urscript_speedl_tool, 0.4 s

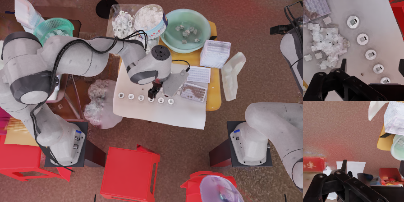R 535 821 618, -2 88 48, -100 -1 -3, 87. L 22 1070 462, 0 100 -1, -61 -1 -79, 88. Camera 1217, -2 93 36, 100 2 0

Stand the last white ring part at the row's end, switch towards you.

halt
